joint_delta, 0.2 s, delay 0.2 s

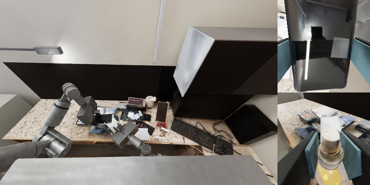R joints 108 -114 21 47 -50 -22 -113, 384 142 120, 61 67 -41, 74 -68 -1, 26. L joints -120 -90 119 -101 -32 120 39, 415 277 178, -6 -22 -97, -99 -10 8, 74. Torso joints 51. Base. Camera 72 1 774, 71 -2 -70, -2 -100 2

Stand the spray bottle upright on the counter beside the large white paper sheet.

R515511467491489494557533 L500500500500500500500493 B500500500
